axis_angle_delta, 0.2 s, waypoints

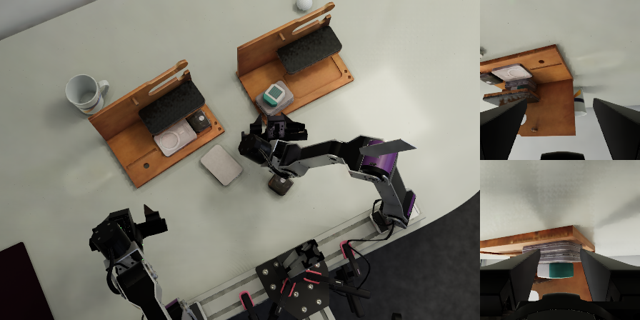R 369 -136 35, 77 -33 -55, 40 92 1, 53. L 266 287 173, 70 -13 -71, 19 98 0, 74. Camera -22 148 1407, 23 -11 -97, -44 -90 0

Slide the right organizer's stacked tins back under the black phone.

right position: 2.0 -1.0 -0.5; rotation: -0.48 0.34 -0.81 1.4; gripper: 5.2
left position: 0.0 0.0 0.0; rotation: -0.61 -0.73 0.31 0.1; gripper: 7.5
